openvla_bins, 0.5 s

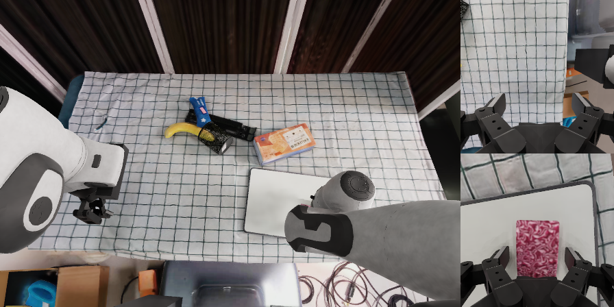R 266 197 823, 2 40 91, -32 87 -38, 73. L -256 85 560, 2 41 91, -5 91 -41, 85. Camera 857, -1 -40 -92

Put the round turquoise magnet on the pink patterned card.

149 129 95 128 128 128 219 128 128 128 128 128 128 255
